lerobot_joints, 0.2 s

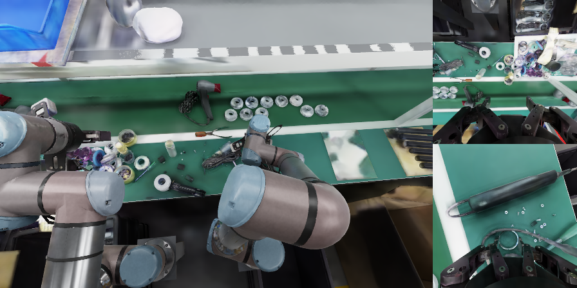R joints 69 -80 131 -141 -91 -93, 437 -237 17, -1 0 -100, -95 30 1, 49. L joints 85 -122 112 -105 -86 -3, 375 327 407, 44 3 -90, 0 100 3, 87. Camera 73 -3 968, 41 -8 -91, -9 -99 5
{"right_j1.pos": 68.7, "right_j2.pos": -79.6, "right_j3.pos": 131.3, "right_j4.pos": -141.3, "right_j5.pos": -90.6, "right_j6.pos": -93.2, "right_grip.pos": 56, "left_j1.pos": 85.0, "left_j2.pos": -122.3, "left_j3.pos": 111.7, "left_j4.pos": -104.8, "left_j5.pos": -86.3, "left_j6.pos": -3.1, "left_grip.pos": 99}

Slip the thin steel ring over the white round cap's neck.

{"right_j1.pos": 69.4, "right_j2.pos": -80.6, "right_j3.pos": 129.9, "right_j4.pos": -139.0, "right_j5.pos": -90.6, "right_j6.pos": -92.6, "right_grip.pos": 10, "left_j1.pos": 100.1, "left_j2.pos": -116.8, "left_j3.pos": 109.2, "left_j4.pos": -108.0, "left_j5.pos": -92.8, "left_j6.pos": 10.5, "left_grip.pos": 100}
